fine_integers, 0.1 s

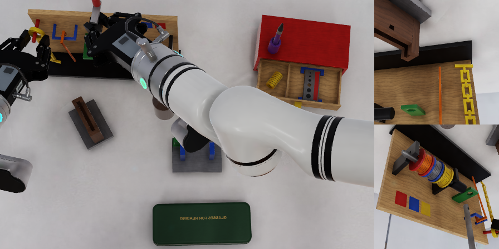R 481 172 222, 58 61 -54, -72 70 1, 16. L 484 284 141, 87 -18 -46, 19 98 -1, 25. Camera 157 26 916, 26 2 -96, 7 -100 0
48058,17150,22175,-8412,20091,4748,1619,48449,28425,14107,1967,20387,-1282,2496

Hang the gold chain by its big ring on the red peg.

48193,18510,20873,-8469,20119,4809,920,48648,28535,14009,1927,20377,-1288,0
